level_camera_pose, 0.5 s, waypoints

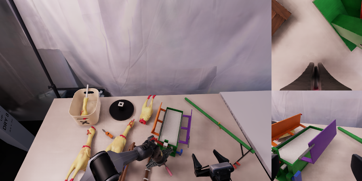R 313 696 252, -15 21 97, 99 -3 16, 100. L 137 852 274, 37 93 4, 83 -35 44, 5. Camera 894, -1 71 70, 100 2 0
R578674313485521597599497516100 L534713318537593504583465544005

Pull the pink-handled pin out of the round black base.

L534718318537593504583465543000
